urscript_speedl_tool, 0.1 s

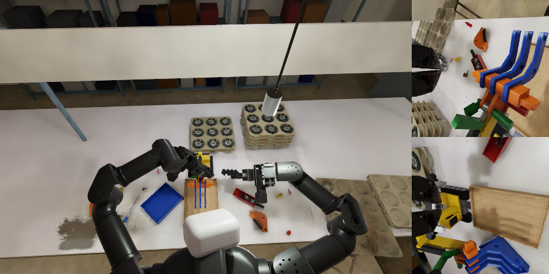R 148 970 530, -51 78 37, -86 -46 -23, 10. L 34 920 513, 61 79 7, -32 17 93, 0. Camera 1258, 0 77 64, 100 0 0

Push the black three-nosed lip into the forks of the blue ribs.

speedl(in_tool([0.000, 0.000, 0.000, 0.00, 0.00, 0.00]), a=5) # right
rq_move(255) # right
speedl(in_tool([-0.087, 0.051, 0.085, -0.19, -0.60, 0.50]), a=5) # left
rq_move(255) # left
